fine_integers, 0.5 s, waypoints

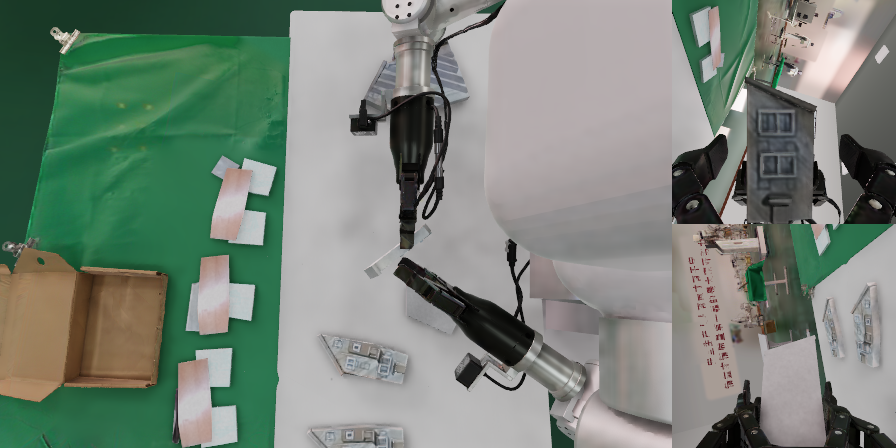R 167 -6 275, -6 97 -21, -17 -22 -96, 62. L 181 31 269, 86 -51 -4, 18 23 96, 97. Camera 279 105 990, 2 -18 -98, -100 -9 0
16731,-648,27545,-17869,1114,1838,6208,18075,3056,26865,12925,10132,5728,9663

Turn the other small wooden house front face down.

19983,-4597,18102,-19719,2813,-2551,4650,16540,11227,20890,16141,9634,7027,9752
